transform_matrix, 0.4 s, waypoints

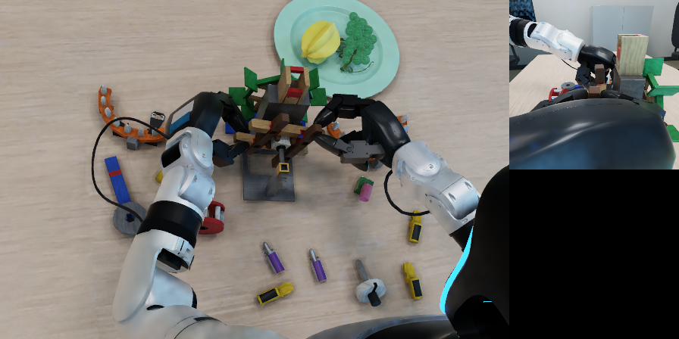R 337 -15 135, 1 100 -9, 100 -1 -1, 13, tips -32 76 131, -33 94 124, -59 42 53. L 351 85 79, -3 -86 -51, 100 -1 -3, 13, tips 23 74 117, 24 95 119, 54 44 49. Camera 6 210 728, 41 -20 -89, -6 -98 19
right matrix: 0.013 1.000 0.007 0.337 0.088 -0.008 0.996 -0.015 0.996 -0.012 -0.088 0.135; gripper: 0.013; thumb: -0.032 0.076 0.131; index: -0.033 0.094 0.124; middle: -0.059 0.042 0.053
left matrix: -0.020 0.999 -0.027 0.351 0.512 -0.013 -0.859 0.085 -0.859 -0.031 -0.511 0.079; gripper: 0.013; thumb: 0.023 0.074 0.117; index: 0.024 0.095 0.119; middle: 0.054 0.044 0.049

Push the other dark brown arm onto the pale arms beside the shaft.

right matrix: 0.026 1.000 0.006 0.345 0.096 -0.009 0.995 -0.015 0.995 -0.026 -0.096 0.133; gripper: 0.000; index: -0.033 0.095 0.124
left matrix: -0.022 0.999 -0.028 0.351 0.511 -0.013 -0.860 0.085 -0.860 -0.033 -0.510 0.079; gripper: 0.000
